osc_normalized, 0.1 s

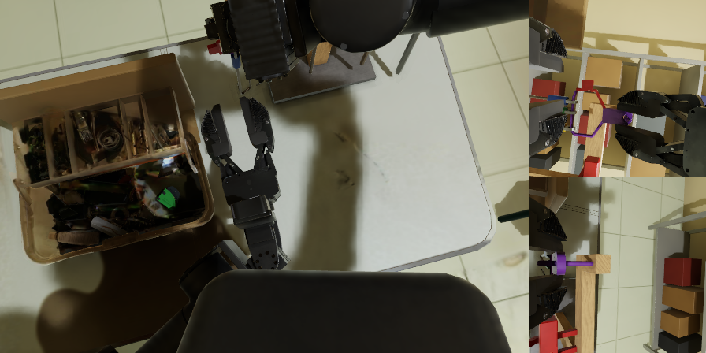R 514 -23 265, 60 -1 -80, 3 -100 3, 26. L 416 19 185, 100 3 5, 3 -99 12, 33. Camera 156 24 780, 23 -5 -97, -23 -97 0

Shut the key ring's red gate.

[-0.003, -0.010, -0.008, 0.000, 0.000, 0.000, 0.01, 0.003, 0.001, 0.004, 0.000, 0.000, 0.000, 0.20]
